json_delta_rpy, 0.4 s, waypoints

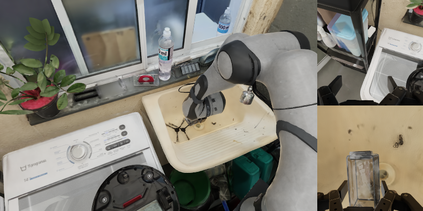R 500 -591 36, 8 -8 -99, -95 30 -10, 69. L 355 379 613, 52 -1 -86, -1 -100 1, 88. Camera 148 0 994, 46 -40 -79, -66 -75 0

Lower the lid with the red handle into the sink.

{"right": {"position": {"x": 0.8, "y": 0.3, "z": 4.0}}}
